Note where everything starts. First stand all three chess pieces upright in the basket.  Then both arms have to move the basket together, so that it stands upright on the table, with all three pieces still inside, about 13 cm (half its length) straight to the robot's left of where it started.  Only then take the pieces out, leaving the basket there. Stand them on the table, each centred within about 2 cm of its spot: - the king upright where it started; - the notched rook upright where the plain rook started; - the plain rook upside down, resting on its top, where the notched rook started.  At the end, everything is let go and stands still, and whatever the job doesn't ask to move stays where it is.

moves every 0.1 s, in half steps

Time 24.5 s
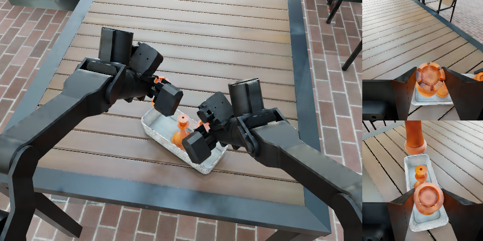C557 R517648343452569554576501565037 L495632365549564559577501436037

hold
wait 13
R500512500 L500512500
R500524500 L500524500
R500532500 L500530500
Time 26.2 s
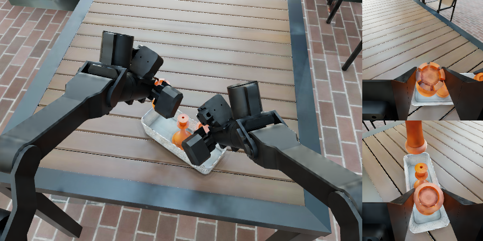C557 R517651342452569554576501565037 L495635365549564559577501436037

R502530502 L500532500
R500530500 L498530502
R500530500 L500530500
R500532500 L500530500
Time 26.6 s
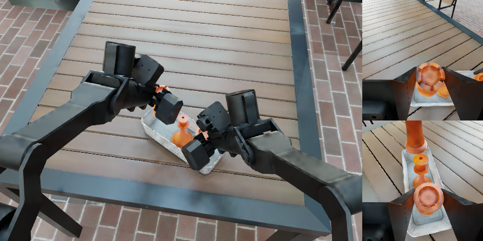C557 R517657342452569554576501565037 L495641365549564559577501436037

R500522502 L500522500
R498522502 L500526500
R498524500 L500528500
R500526500 L500526502
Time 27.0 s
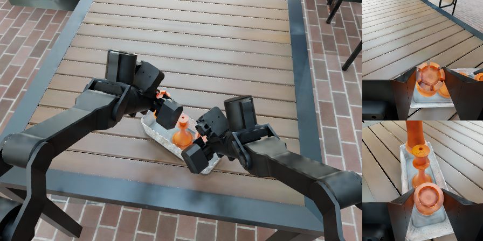C557 R516662342452569554576501565037 L495646365549564559577501436037

R502520500 L500528500
R502514502 L500528500
R500512500 L500532500
R500510500 L498528500
